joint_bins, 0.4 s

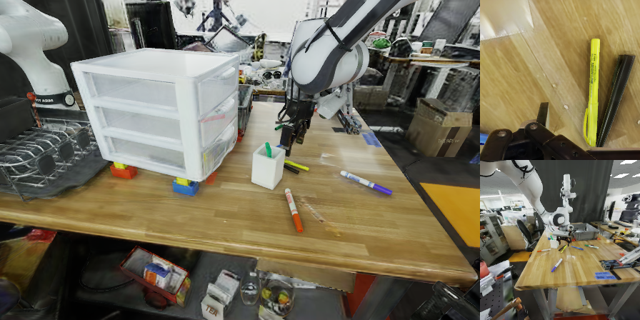R joints 7 41 1 -101 0 145 -20, 656 88 53, 0 0 -100, -44 90 0, 88. Camera 185 532 420, 73 -40 -55, -47 -88 2

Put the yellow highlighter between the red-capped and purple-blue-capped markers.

128 128 128 128 128 129 128 254
